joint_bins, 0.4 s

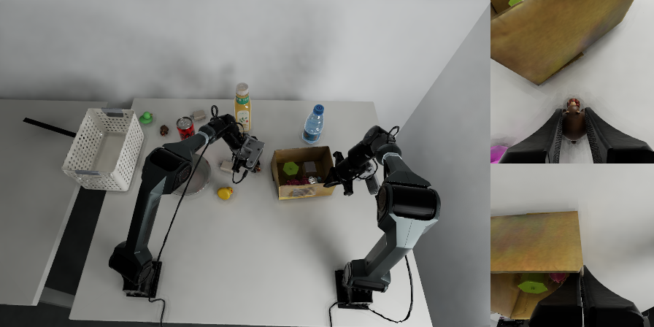R joints -8 101 -65 28 68 63, 287 -244 92, -7 42 -90, -99 -12 3, 3. L joints -27 135 -103 -34 63 104, 385 -6 22, -14 -48 -87, -91 41 -8, 28. Camera -167 -8 939, 52 3 -85, 5 -100 -1

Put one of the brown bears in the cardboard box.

128 128 128 128 128 128 0 126 113 128 132 134 117 0
